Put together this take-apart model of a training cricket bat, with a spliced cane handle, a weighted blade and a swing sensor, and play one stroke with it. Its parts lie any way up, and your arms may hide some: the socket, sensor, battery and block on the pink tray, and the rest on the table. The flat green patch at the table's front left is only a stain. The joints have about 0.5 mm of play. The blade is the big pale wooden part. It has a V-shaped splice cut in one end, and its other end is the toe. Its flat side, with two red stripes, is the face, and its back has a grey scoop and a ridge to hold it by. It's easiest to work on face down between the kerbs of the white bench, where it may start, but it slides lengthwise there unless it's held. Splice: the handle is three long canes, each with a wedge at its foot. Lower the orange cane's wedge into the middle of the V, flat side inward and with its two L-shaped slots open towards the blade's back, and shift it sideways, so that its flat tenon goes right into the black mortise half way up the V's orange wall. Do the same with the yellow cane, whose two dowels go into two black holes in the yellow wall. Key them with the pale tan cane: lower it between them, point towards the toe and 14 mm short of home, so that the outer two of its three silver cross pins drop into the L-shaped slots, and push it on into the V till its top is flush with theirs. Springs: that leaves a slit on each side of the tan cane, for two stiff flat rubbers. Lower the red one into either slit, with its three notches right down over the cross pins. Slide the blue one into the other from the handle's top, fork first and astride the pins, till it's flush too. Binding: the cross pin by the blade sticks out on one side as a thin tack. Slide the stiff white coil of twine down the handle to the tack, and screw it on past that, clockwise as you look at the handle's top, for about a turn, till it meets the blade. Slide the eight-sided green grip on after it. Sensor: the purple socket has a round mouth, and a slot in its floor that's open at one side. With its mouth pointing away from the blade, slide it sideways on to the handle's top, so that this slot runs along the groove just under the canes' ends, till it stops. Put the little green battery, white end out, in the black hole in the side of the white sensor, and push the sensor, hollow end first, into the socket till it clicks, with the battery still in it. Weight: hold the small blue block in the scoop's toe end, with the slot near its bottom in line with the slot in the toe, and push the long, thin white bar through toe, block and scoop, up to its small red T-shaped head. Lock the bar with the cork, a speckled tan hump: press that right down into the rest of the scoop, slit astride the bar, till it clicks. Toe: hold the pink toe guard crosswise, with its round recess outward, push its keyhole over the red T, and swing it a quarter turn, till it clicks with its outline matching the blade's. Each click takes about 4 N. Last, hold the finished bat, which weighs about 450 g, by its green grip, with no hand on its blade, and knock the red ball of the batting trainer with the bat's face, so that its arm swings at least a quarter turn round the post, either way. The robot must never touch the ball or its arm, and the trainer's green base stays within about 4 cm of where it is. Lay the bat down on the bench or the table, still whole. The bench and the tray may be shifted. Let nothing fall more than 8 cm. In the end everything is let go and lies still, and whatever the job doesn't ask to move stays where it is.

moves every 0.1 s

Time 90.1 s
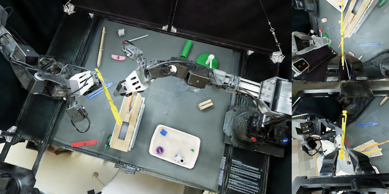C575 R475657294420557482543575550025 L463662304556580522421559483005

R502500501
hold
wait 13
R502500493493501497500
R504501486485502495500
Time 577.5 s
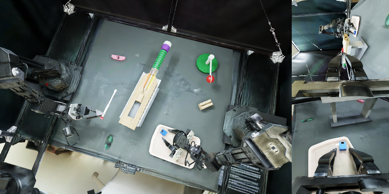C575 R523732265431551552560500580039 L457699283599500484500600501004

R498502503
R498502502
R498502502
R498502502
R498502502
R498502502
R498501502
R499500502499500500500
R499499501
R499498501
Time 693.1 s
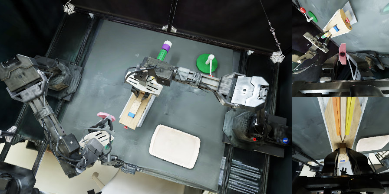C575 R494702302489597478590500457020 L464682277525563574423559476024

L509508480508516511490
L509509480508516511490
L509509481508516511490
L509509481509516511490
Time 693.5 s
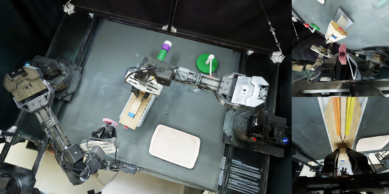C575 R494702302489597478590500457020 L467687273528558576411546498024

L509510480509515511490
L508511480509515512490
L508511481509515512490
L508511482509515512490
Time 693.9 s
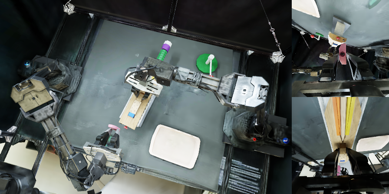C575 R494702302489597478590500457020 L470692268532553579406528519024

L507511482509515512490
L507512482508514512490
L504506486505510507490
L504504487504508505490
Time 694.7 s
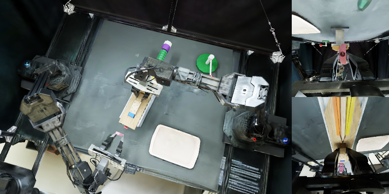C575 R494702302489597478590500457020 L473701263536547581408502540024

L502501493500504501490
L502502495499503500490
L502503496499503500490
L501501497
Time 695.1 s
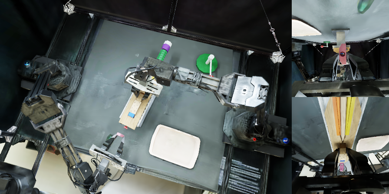C575 R494702302489597478590500457020 L474703263537547580409500542024

L500499497
L500497497
L500496497
L500496497
L500496497
L500496497
L500496497
L500496497
L500496497
L500496497
L500496497
L499497498
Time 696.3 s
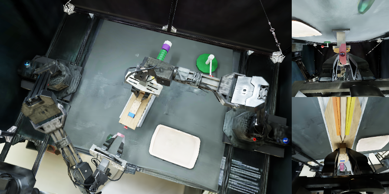C575 R494702302489597478590500457020 L474704262538547580410500543024

L499497498
L499497499
L500496500
L500497499
L500497500
L500497499
L500497500
L500496500
L500497500
L500497500
L500497500
L500497500
L500497500
L500497500
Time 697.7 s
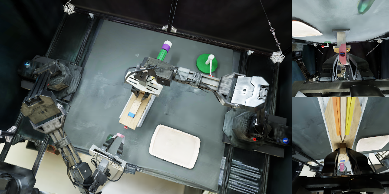C575 R494702302489597478590500457020 L474703262538547579410501543024

hold
hold
hold
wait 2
L501502502
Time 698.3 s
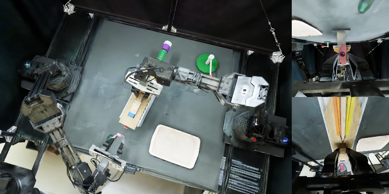C575 R494702302489597478590500457020 L474703262538547579410501543024

L502503504
L503504506501501500490
L504504508
L505505509
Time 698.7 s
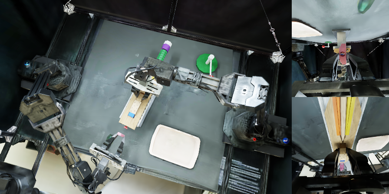C575 R494702302489597478590500457020 L474704263540547579411500545024

L506505509
L505503507
L505502507
L504502507
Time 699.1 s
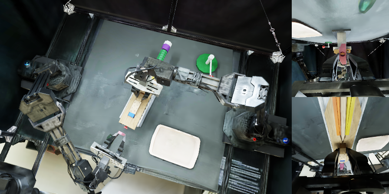C575 R494702302489597478590500457020 L475705264540547579411500546024

L504502507
L504503507501498499490
L503502506
L503502505
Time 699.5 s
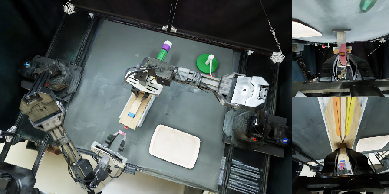C575 R494702302489597478590500457020 L475705265540546579411501545024

L503502504
L503502504
L503502504
L503502504
L503502504
L502502504
L501502502
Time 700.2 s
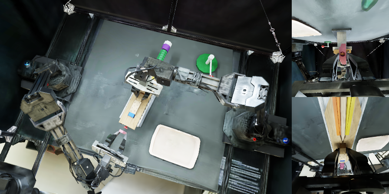C575 R494702302489597478590500457020 L476705266540546579410501544024

hold
hold
L500502500
L500502500
L500502500
L500502500
L500502500
L499502500
L500502500
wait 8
L501501501
L501501502
L501501503
L501501504
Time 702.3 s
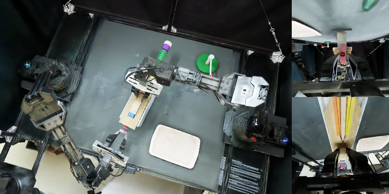C575 R494702302489597478590500457020 L477706266539546580410501544024

L501501504
L501500504
L500499503
L500498502
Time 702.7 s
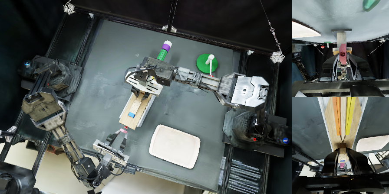C575 R494702302489597478590500457020 L477706267539546580410500544024

L500498502
L500498501
L500498501
L500497501
L500497501
L500497501
L500497501
L500497501
L501497501
L501497501
L500497500
L500497499
L500498499
L500497499
L500497499
L500497499
L500497499
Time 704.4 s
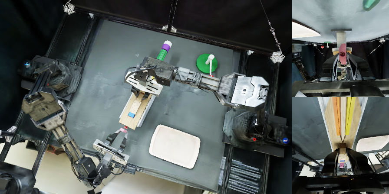C575 R494702302489597478590500457020 L477707267539546580410500544024

L500498499
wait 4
L500499500
hold
L500498500
hold
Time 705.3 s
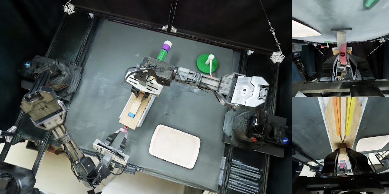C575 R494702302489597478590500457020 L477706267539546580410501544024

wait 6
L501500501
L501500502
L501501502
L502501503
L502501503
L502500503
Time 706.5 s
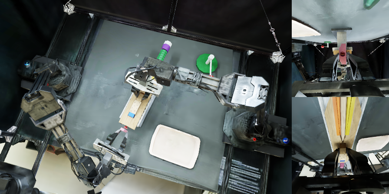C575 R494702302489597478590500457020 L477706268539546579410501544024

L501500503
L501500503
L502500504
L502500504
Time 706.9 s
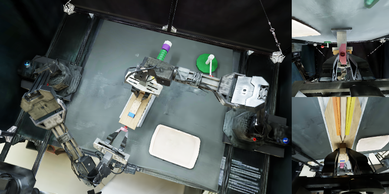C575 R494702302489597478590500457020 L477706268540546579410501544024

L502501505
L503501505
L503501505
L502500504
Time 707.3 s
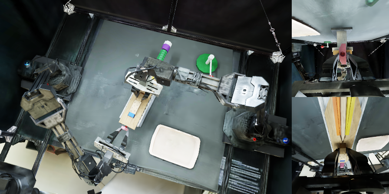C575 R494702302489597478590500457020 L478706269539546579410501544024

L502500504
L502500504
L503501505
L502501506
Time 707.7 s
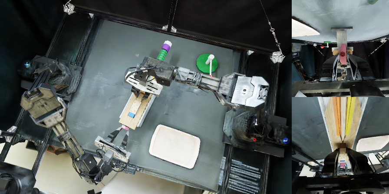C575 R494702302489597478590500457020 L479706271539546579410500544024

L502500504
L501500503
hold
hold
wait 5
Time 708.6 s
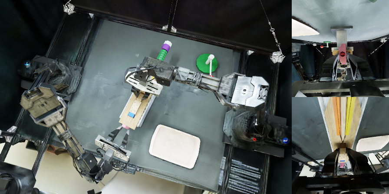C575 R494702302489597478590500457020 L479706271539546580410500544024

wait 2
L501500501
hold
L501501502
L502500502
L502501503
L502500503
L502500504
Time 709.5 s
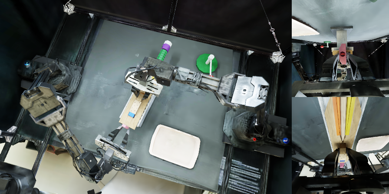C575 R494702302489597478590500457020 L479706271540546579411501545024

L503500504
L503500505
L503500505
L503500505
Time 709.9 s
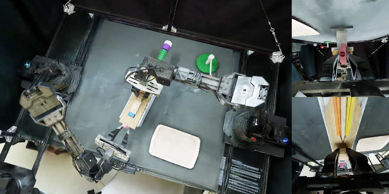C575 R495702302489597478590500457020 L479706272540546579411501545024

L503500505
L503500505
L503501505
L503500505
L503500505
L503501504
L503501504
L500500500500500500490
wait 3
L500500500497500493490
L500500500493500487490
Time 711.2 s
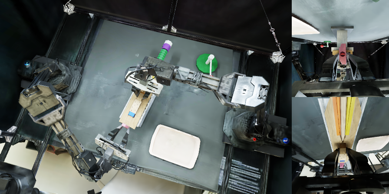C575 R495702303489597479590500456020 L479706272542546578411507544024

L500500500492501483490
L500501500492501482490
L500500500492501482490
R499500498 L500500500492501482490
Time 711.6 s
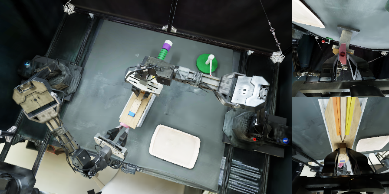C575 R495702303489597479590500456020 L479706272553544573415532542024

R499500498 L500500500492501482490
L500500500492501482490
L500500500492500482490
L499500500492500482490
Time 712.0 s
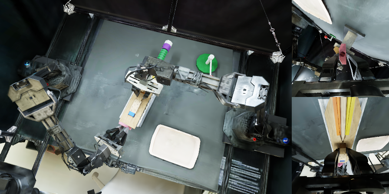C575 R495702303489597479590500456020 L480706272563539568426556537024

L499501500492500482490
L499501500492501482490
L499501500492501482490
L499501501493500482490
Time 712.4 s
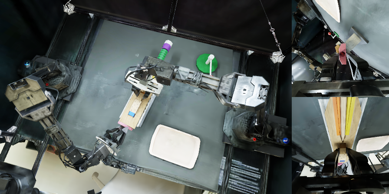C575 R495702303489597479590500456020 L480706272571531563441575529024

L499501500493500482490
L499501501493500482490
L499503501493500482490
L498504501494500482490
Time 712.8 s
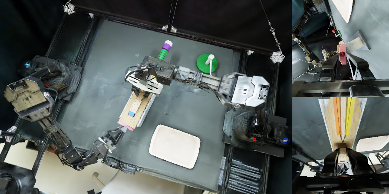C575 R495701303489597479590501456020 L480705272577522560460590518024

L498505501495500482490
L498505501495500482490
L499505501494499481490
L499505501494499481490
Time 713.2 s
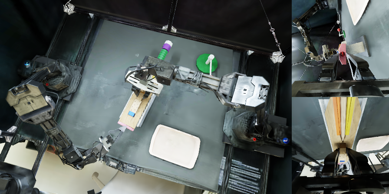C575 R495701303489597479590501456020 L480705272580510559482598507024

L499506502496499484490
L499506502497500486490
L498506502497500489490
L499506502498500490490
